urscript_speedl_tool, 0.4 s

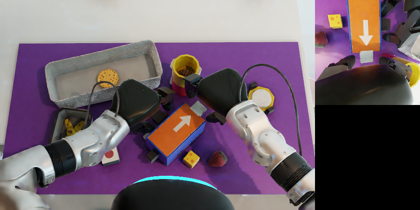R 79 784 311, -34 94 -1, -65 -23 72, 46, tips -31 56 136, -32 110 128, -56 41 57. L -7 806 294, 39 92 3, 63 -29 72, 41, tips 4 58 133, 6 107 136, 44 42 57. Camera 855, -1 93 37, 100 1 0

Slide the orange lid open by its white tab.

speedl(in_tool([0.001, 0.000, 0.000, 0.01, 0.01, 0.02]), a=5) # right
rq_move(255) # right
set_thumb([0.003, 0.031, -0.005]) # right
set_index([0.008, -0.025, -0.004]) # right
set_middle([0.000, 0.000, 0.000]) # right
speedl(in_tool([-0.002, 0.000, 0.000, 0.01, 0.00, 0.01]), a=5) # left
rq_move(255) # left
set_thumb([-0.006, 0.018, -0.003]) # left
set_index([-0.003, -0.016, -0.003]) # left
set_middle([0.000, 0.000, 0.000]) # left
